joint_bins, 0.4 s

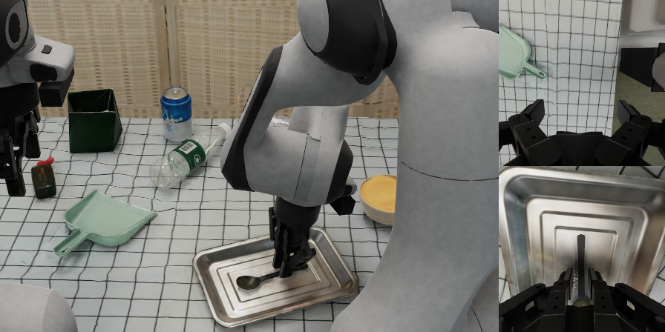R joints 19 13 -2 -149 29 158 12, 402 -120 29, -7 16 -98, -93 -38 0, 19. L joints 1 -40 -1 -153 1 112 45, 325 254 297, -3 2 -100, -100 -1 3, 85. Camera -437 -37 873, 80 -2 -60, -3 -100 0

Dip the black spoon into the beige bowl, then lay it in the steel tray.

129 116 125 125 118 121 138 232 128 128 128 128 128 128 128 255
